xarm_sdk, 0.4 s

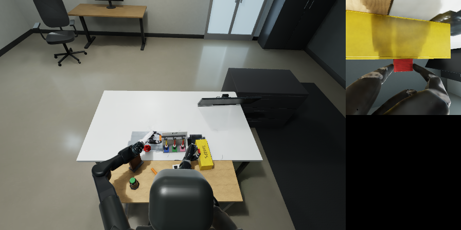R 543 -154 90, 36 -85 -38, 92 39 1, 32, tips 5 95 177, 6 146 193, -8 97 125, -27 96 127, -46 98 126. L 586 118 173, 11 -96 -26, 99 11 0, 40, tips 37 92 158, 40 155 167, 38 104 106, 57 107 99, 74 111 95. Camera -47 37 1144, 66 0 -75, 3 -100 3
right.set_servo_cartesian([542.6, -154.3, 90.1, 178.7, 67.4, 111.8])
right.set_gripper_position(289)
right.move_thumb(4.9, 94.7, 177.4)
right.move_index(5.8, 145.9, 192.9)
right.move_middle(-7.5, 96.7, 125.4)
right.move_ring(-27.0, 96.2, 126.8)
right.move_little(-46.2, 98.4, 125.6)
left.set_servo_cartesian([586.5, 118.2, 172.5, 179.0, 75.0, 95.7])
left.set_gripper_position(361)
left.move_thumb(36.7, 91.7, 157.8)
left.move_index(39.7, 155.0, 167.4)
left.move_middle(38.5, 104.0, 105.5)
left.move_ring(57.4, 106.6, 99.3)
left.move_little(73.6, 110.8, 94.7)

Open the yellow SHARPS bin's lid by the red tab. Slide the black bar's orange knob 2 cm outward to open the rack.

right.set_servo_cartesian([543.9, -161.4, 112.6, 172.5, 52.3, 106.3])
right.set_gripper_position(151)
right.move_index(5.8, 145.8, 192.9)
left.set_servo_cartesian([585.5, 126.7, 172.3, 179.1, 74.9, 95.7])
left.set_gripper_position(276)
